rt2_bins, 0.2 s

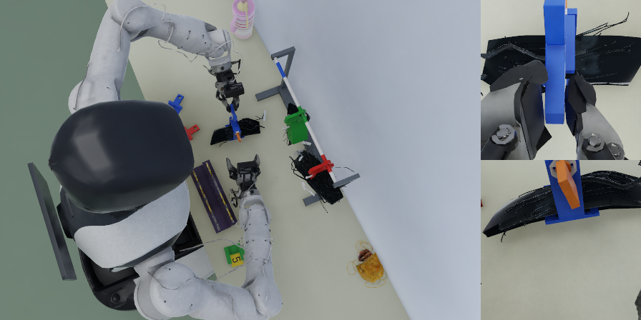R 340 84 92, 21 96 -16, 95 -24 -18, 107. L 376 256 152, -8 -76 -64, -99 12 -2, 10. Camera 193 -221 1330, 11 23 -97, 92 -40 1

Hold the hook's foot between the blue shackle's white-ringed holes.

0 121 114 136 116 152 116 1 128 128 143 128 128 131 255
